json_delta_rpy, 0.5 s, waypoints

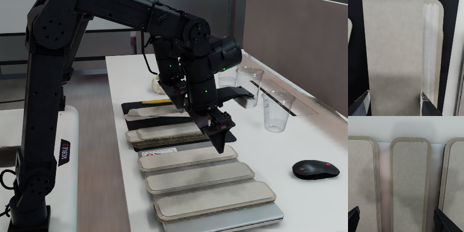R 375 -215 106, 23 2 -97, 8 -100 0, 81. L 356 39 87, 23 2 -97, 8 -100 0, 56. Camera 143 -899 475, 19 90 -40, 98 -21 0

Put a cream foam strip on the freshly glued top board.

{"right": {"position": {"x": -0.1, "y": 0.0, "z": -0.3}, "rotation": {"roll": 0.0, "pitch": 0.1, "yaw": 0.0}}, "left": {"position": {"x": -0.2, "y": -30.4, "z": -40.3}, "rotation": {"roll": -0.3, "pitch": -0.3, "yaw": 0.4}, "grip": 0.59}}
